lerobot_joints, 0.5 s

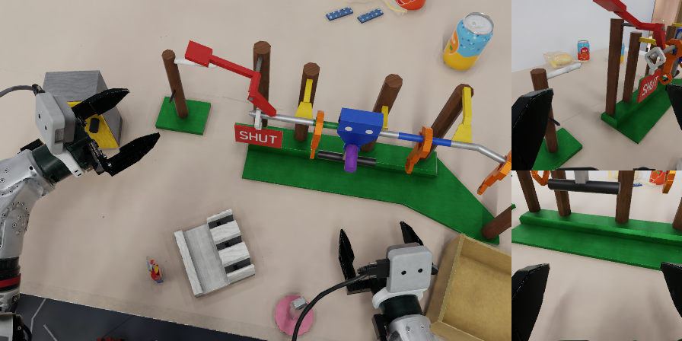R joints 2 -23 -9 -19 21 19 24, 321 -175 61, 92 35 -18, 35 -94 -2, 83. L joints -22 38 18 -5 -39 26 -47, 362 165 182, 74 -68 6, -68 -73 5, 83. Camera 75 -59 662, 45 10 -89, 22 -97 0
{"right_j1.pos": 1.8, "right_j2.pos": -23.0, "right_j3.pos": -8.8, "right_j4.pos": -18.5, "right_j5.pos": 21.3, "right_j6.pos": 19.3, "right_j7.pos": 24.4, "right_grip.pos": 100, "left_j1.pos": -22.4, "left_j2.pos": 37.9, "left_j3.pos": 17.7, "left_j4.pos": -5.1, "left_j5.pos": -39.1, "left_j6.pos": 26.3, "left_j7.pos": -47.2, "left_grip.pos": 100}

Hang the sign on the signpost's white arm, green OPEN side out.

{"right_j1.pos": -1.1, "right_j2.pos": -23.3, "right_j3.pos": -9.3, "right_j4.pos": -37.1, "right_j5.pos": 26.3, "right_j6.pos": 39.8, "right_j7.pos": 14.9, "right_grip.pos": 100, "left_j1.pos": -22.3, "left_j2.pos": 44.7, "left_j3.pos": 17.8, "left_j4.pos": -7.1, "left_j5.pos": -41.3, "left_j6.pos": 31.1, "left_j7.pos": -53.0, "left_grip.pos": 81}
